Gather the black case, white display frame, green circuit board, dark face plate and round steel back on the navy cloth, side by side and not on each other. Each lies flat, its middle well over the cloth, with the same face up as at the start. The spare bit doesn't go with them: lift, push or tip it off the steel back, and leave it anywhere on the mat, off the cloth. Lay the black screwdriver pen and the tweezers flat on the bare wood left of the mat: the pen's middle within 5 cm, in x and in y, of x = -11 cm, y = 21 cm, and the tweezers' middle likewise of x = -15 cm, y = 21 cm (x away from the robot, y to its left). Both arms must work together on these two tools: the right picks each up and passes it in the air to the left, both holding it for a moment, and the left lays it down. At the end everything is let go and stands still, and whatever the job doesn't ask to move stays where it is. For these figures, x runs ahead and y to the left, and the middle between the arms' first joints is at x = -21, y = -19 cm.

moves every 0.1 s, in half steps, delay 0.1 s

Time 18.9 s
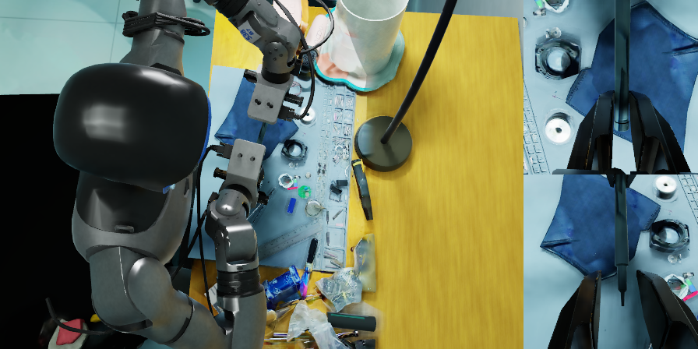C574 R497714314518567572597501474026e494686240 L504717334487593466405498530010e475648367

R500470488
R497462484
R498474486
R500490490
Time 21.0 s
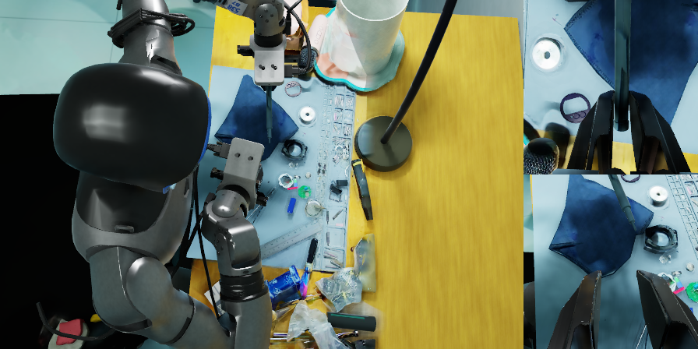C574 R497708312519567572597501474026e496685240 L504719353503592460400502496010e461656370

L426510625506444504491e423522487
L418508605506450506491e435518482
L423506581506460508491e449512484
L444502552504476506491e468504487
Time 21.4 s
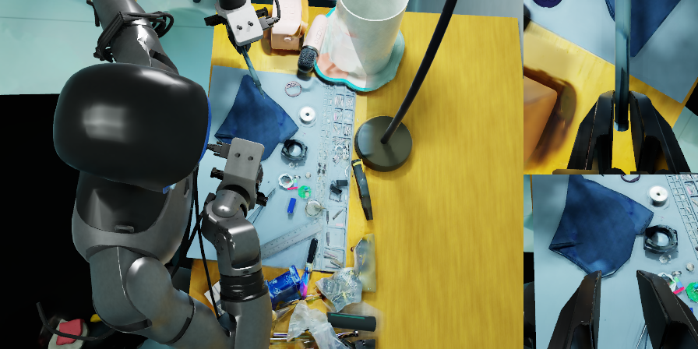C574 R497708312519567572597501474026e496685240 L491722373514593465408500462010e448661368

L473498527504490504491e486500494
L488496510
L494496504
L496498504
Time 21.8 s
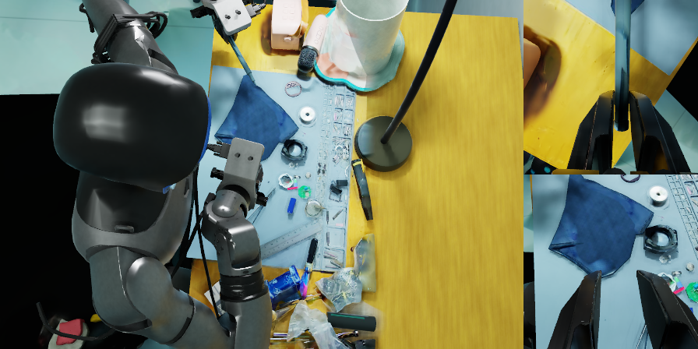C574 R497708312519567572597501474026e496685240 L486722377516593467411499455010e444662367

L496498504
L496498504
L496498502
hold
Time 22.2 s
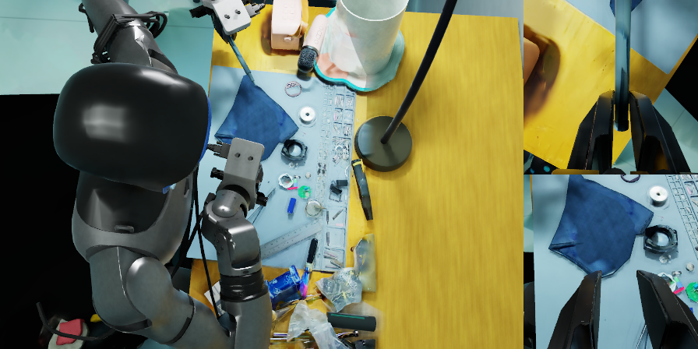C574 R497708312519567572597501474026e496685240 L486722377515593468411499455010e444662367

hold
hold
hold
R502502494500502500500 L502502508500498500491
R502504490500504500500 L502504514500496500491
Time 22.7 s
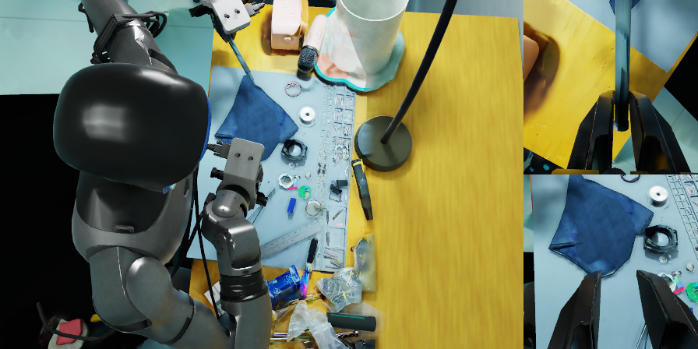C574 R497708312519567572597501474026e495685240 L486722378515594468411499455010e444662367

R500506486502506502500 L505506524500492500491
R498504486502508502500 L503508528498490500491
R499504484502508500500 L505508530498488500491
R498500490504506500500 L501508522498492502491
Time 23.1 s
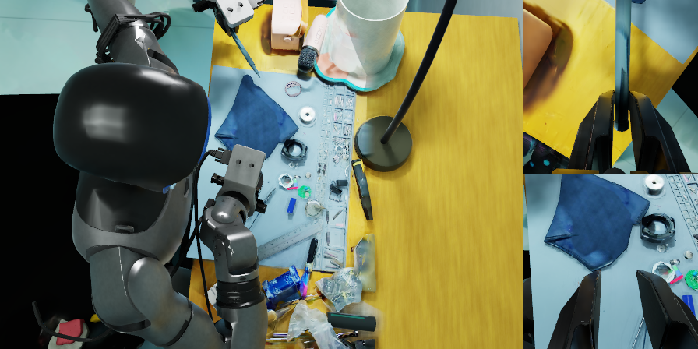C574 R497710309520568571596502470026e494685237 L487722382517594469413500451010e447663367

R500502486504506500500 L501508522498492502491
R498502486502508500500 L503508526498492502491
R497504482502508500500 L503508530498490502491
R496502488502506500500 L499508526500490502491
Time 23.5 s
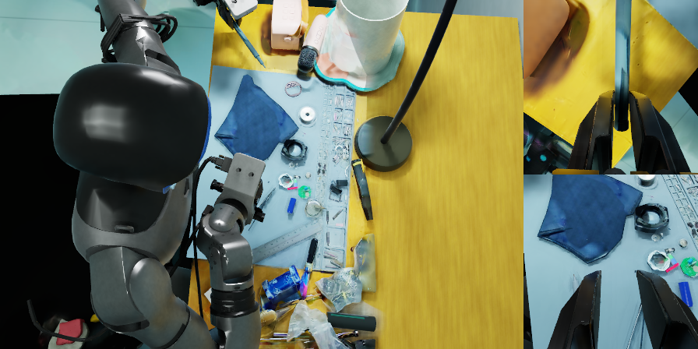C574 R497711306524568570594502466026e491686234 L488723387519593470416500446010e450666368

R497504482502508500500 L497512524500490502491
R495506480504510502500 L501514526500492502491
R495506480504510502500 L501512522500494502491
R497508482504508500500 L490518514500496506491
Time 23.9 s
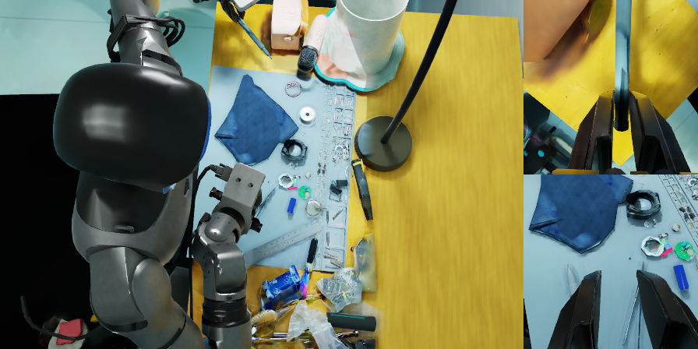C574 R497712302528568568592503460026e487686231 L490725391523593471419501441010e454669369

R495512480504508502500 L490522506
R495510484502506502500 L494520504
R494510486504506500500 L490520500
R493514484504508500500 L490518500
